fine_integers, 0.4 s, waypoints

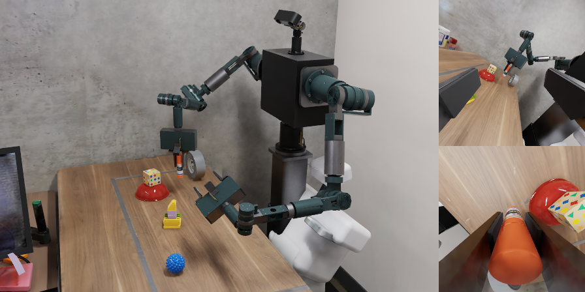R 473 -120 157, 0 0 -100, 87 -50 0, 25. L 480 272 236, 10 -99 14, -82 -1 57, 80. Camera 944 1675 914, -32 -88 -34, -94 34 0
47322,-11987,15696,27161,15782,-65,2517,48007,27167,23565,13568,-6168,8668,8000

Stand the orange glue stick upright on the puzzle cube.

56030,-17294,18696,27161,15705,0,991,48017,27181,23538,13596,-6108,8678,7920
